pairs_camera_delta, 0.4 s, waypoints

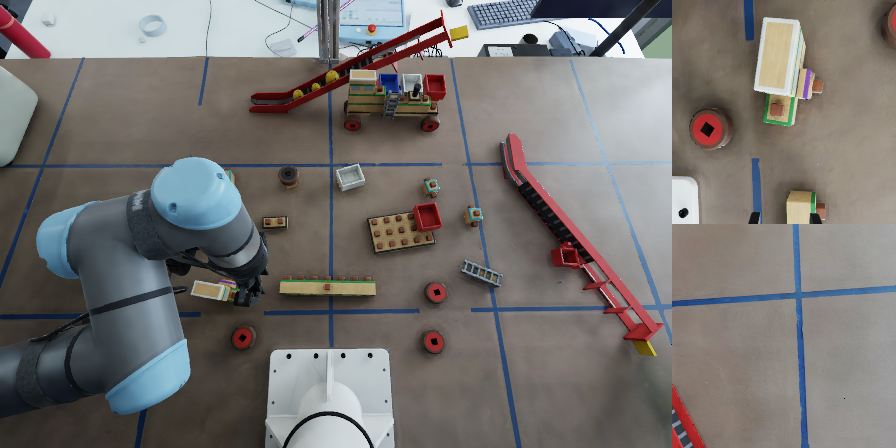R 796 -99 557, -11 32 94, 99 5 10, 88. L -151 115 562, -2 48 87, 8 -87 48, 36. Camera 699, 1 -32 -95

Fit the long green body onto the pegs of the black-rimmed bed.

L: position x=+60 y=-4 z=+4 rotation rx=-5.0 ry=+21.3 rz=+34.9 grip=-1
